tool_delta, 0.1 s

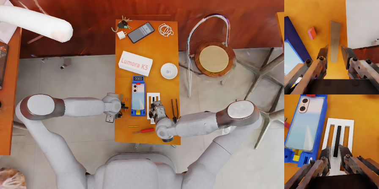R 62 1352 278, -16 84 52, 97 3 25, 22. L -140 1371 298, 4 97 22, -98 0 18, 27. Camera 1391, 0 97 25, 100 0 0

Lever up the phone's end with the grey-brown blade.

R505506496510497486507 L501500511500500500501
